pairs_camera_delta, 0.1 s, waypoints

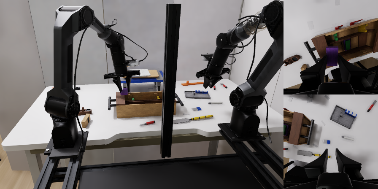R 298 -42 949, -12 74 66, 93 -15 34, 22. L -77 -24 967, 15 92 36, 98 -9 -18, 31. Camera 475, 0 -92 -40

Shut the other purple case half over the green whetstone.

R: position x=+0 y=+0 z=+0 rotation rx=-0.3 ry=+0.1 rz=-0.2 grip=-1 | L: position x=+46 y=+6 z=-5 rotation rx=-1.1 ry=-2.5 rz=-3.3 grip=-31
